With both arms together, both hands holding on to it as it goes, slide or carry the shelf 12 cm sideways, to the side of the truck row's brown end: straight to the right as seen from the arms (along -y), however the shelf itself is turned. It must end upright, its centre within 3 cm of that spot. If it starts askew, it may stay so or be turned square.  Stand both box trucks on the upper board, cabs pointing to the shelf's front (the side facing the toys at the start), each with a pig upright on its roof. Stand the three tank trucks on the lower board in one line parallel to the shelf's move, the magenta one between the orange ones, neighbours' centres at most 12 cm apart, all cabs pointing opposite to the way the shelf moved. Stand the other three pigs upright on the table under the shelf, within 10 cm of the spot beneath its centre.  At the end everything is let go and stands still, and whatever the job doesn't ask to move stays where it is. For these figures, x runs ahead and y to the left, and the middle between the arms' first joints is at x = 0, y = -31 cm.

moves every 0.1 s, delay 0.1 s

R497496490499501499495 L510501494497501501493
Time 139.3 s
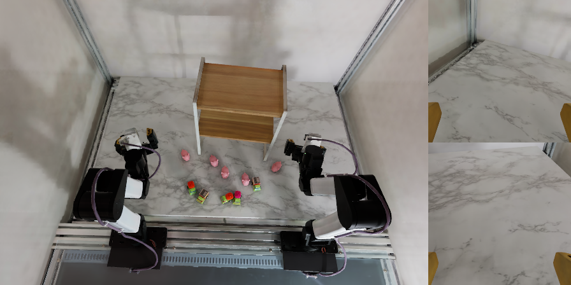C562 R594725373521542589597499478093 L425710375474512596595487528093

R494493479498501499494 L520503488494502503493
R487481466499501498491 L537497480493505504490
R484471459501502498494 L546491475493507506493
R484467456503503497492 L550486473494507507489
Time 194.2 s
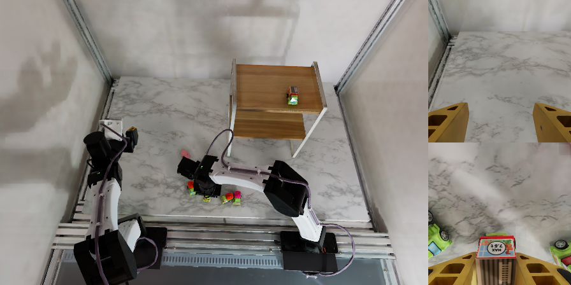C562 R495739323501600503599500488025 L422692369505536593600500495049

hold
hold
hold
hold
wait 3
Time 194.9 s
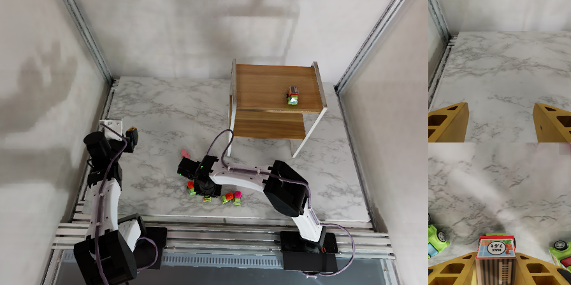C562 R496739322501600503599500488025 L422692369505536593600500495049

R500500499500500501524
R500500499500500501524
R499499499500500500516
R498497500
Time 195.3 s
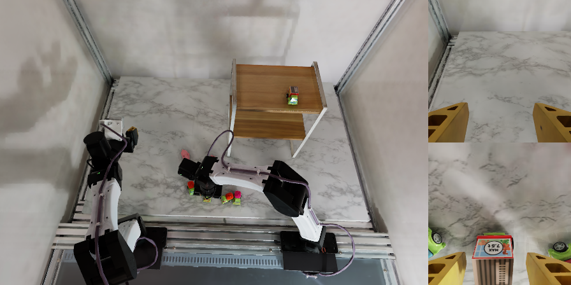C562 R496740322501600503599499488048 L422692369505536593600500495049

R498496500
R497496500
R497496500
R497496500
R497496500
R498496500
R498496500
R498496500
R498496500
R497496500
R498496500
R498497500
R499498500
R499498500
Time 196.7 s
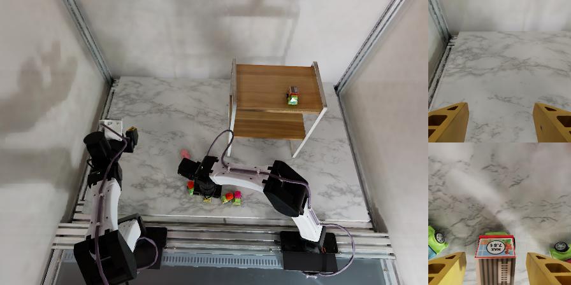C562 R496740322501600503599500488048 L422692369505536593600500495049

R499498500
R500498499
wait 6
R496475502501501502500
R492452506503501505500
R491441506509502505500
R495439502515503504500
R507458500525504499500
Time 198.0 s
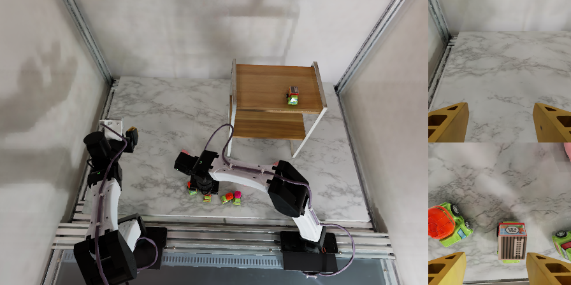C562 R492732324498600505599503488048 L422692369505536593600500495049

R513476497533504496500
R513488497538505495500
R510491502541506497500
R503490509544506499500
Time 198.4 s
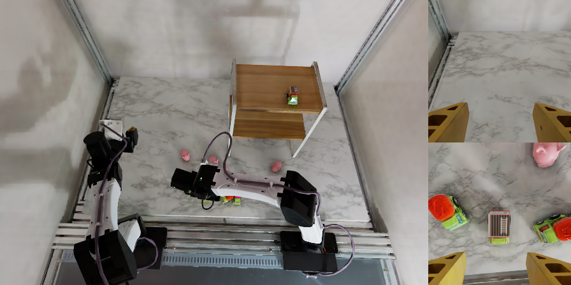C562 R495724319504595531599499489048 L422692369505536593600500495049

R502489512547505500500
R501487511547504501500
R501489507547503500500
R496490505541503501500
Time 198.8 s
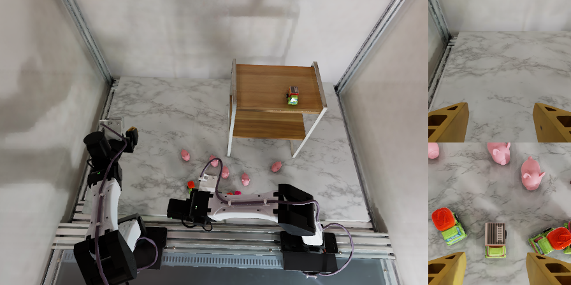C562 R495723318509577564599499488048 L422692369505536593600500495049

R492489502535502503500
R493488502526501503500
R492486501520500503500
R502495501512500500500
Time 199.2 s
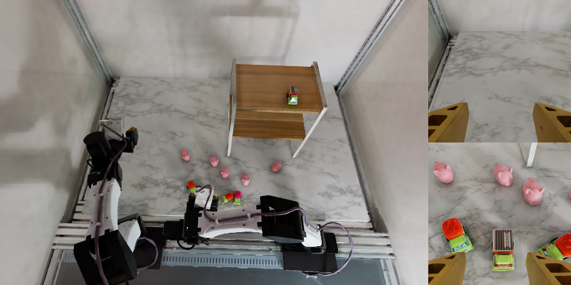C562 R493723317510557582599502487048 L422692369505536593600500495049

R512506500506500495500
R514507501504500494500
R514507501505500494500
R510504501504500495500
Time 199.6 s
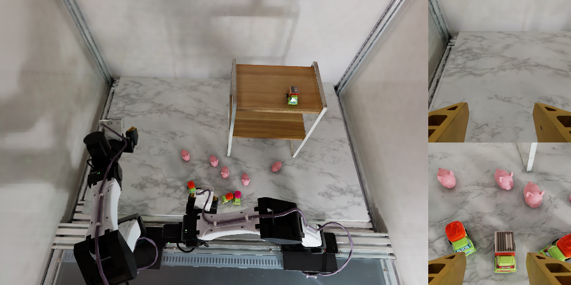C562 R493723316510554583599503486048 L422692369505536593600500495049

R509504501504500496500
R509504501504499495500
R508504501504499496500
R508504501504499496500
R508504501504499496500
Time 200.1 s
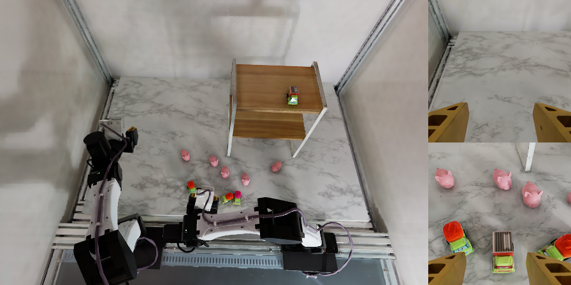C562 R493723316510554583599503486048 L422692369505536593600500495049

R507503501504499496500
R507503501504499496500
R505502501504499497500
R505501501504499497500
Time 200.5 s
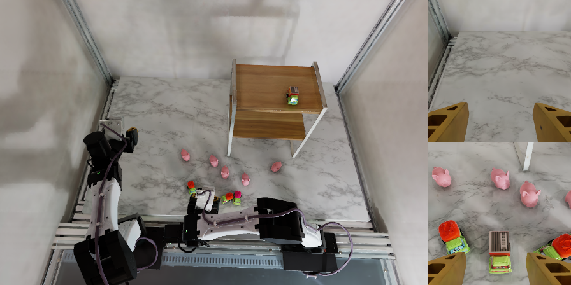C562 R494724316511554583599502486048 L422692369505536593600500495049

R505501501504499497500
R504501501504499497500
R504501501504499497500
R504501501504499497500
R504501501504499497500
R504501501504499497500
R504500501504499498500
R503500501503500498500
R502499501
hold
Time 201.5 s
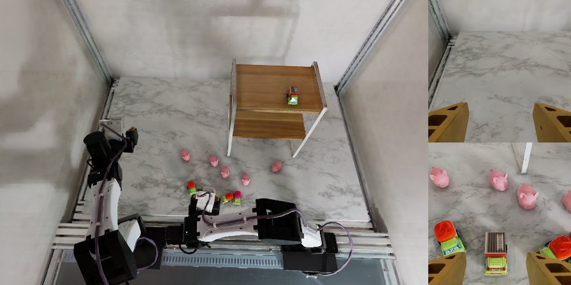C562 R495725316512552585599500486048 L422692369505536593600500495049

R500497500
R499497500
R499497500
R498497500
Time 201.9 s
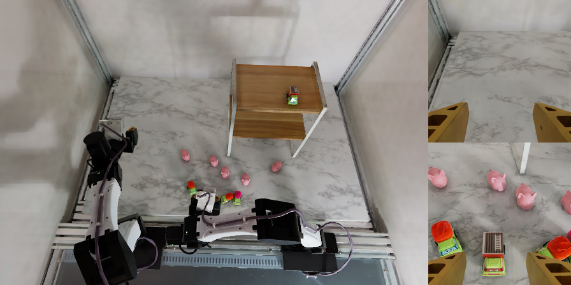C562 R496725316513551585599499486048 L422692369505536593600500495049

R498497500
R498497500
R494499509502499503500
R490500518503498505500
R492512526503498505500
R494521530503498504500
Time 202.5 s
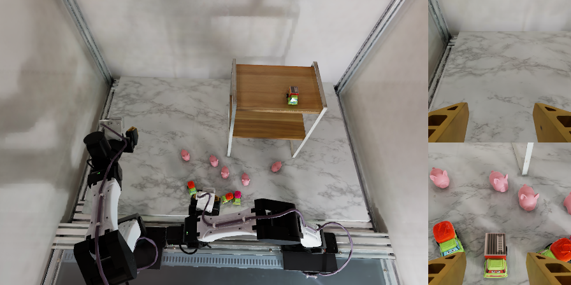C562 R495725317511550586599499487048 L422692369505536593600500495049

R495522528502500504500
R493520521501500504500
R492517513501500504500
R495516509501500503500
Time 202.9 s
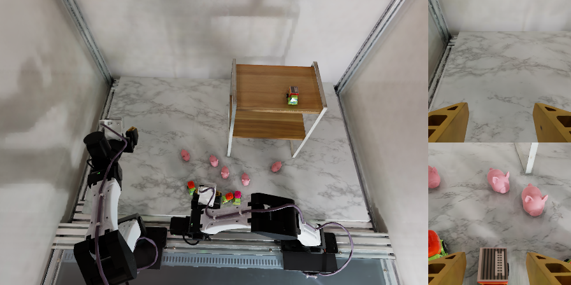C562 R496733324511549586599499488048 L422692369505536593600500495049

R497512509
R498509509
R498506505499500502500
R498506500497500502500
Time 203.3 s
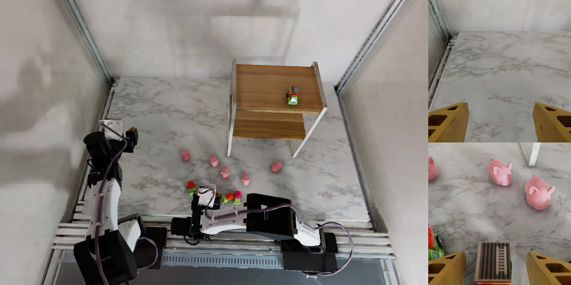C562 R496737324511549587599499488048 L422692369505536593600500495049

R498504500
R498504500
R498504501
R498504501
R498504501
R498504502
R498504502
R498504501
R498504500
R498504500
R498504501
R498504501
R498504501
R498504500
R498504501
R498504500498500501467
R498504501498500502467
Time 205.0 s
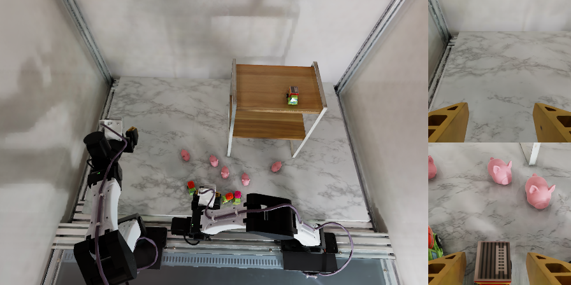C562 R496737324511549586599499488048 L422692369505536593600500495049

R498504501498500502483
R498504501498500502491
R498504500498500501491
R498503500498500501491
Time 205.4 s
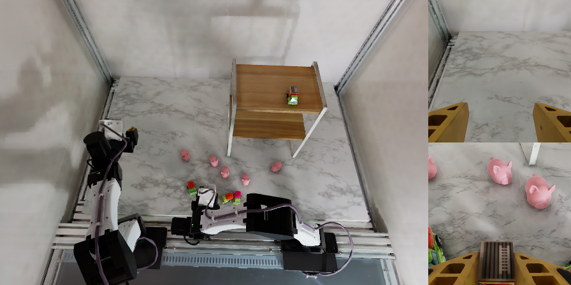C562 R496737324511549586599499488025 L422692369505536593600500495049

R495482501498500503490
R492460501498500504490
R492438501498499504490
R493416502498499504490
R500409510499498504490
R508414518499497501490
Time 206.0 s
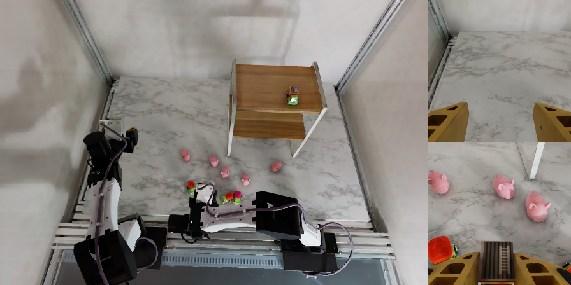C562 R494724324509550586599501490025 L422692369505536593600500495049

R520430528499497496490
R525440534499497493490
R525439535498497495490
R524435533498496497490
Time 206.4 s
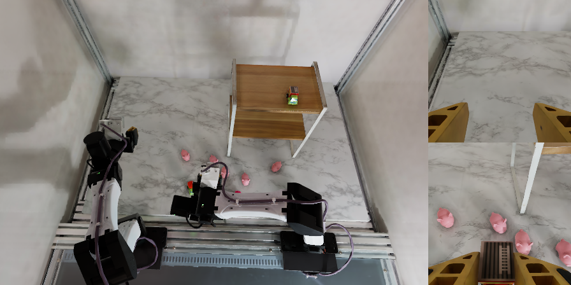C562 R499705332509550586600498491025 L422692369505536593600500495049

R525431529498496499490
R526427527499495501490
R529425523499495502490
R533425521499495502490
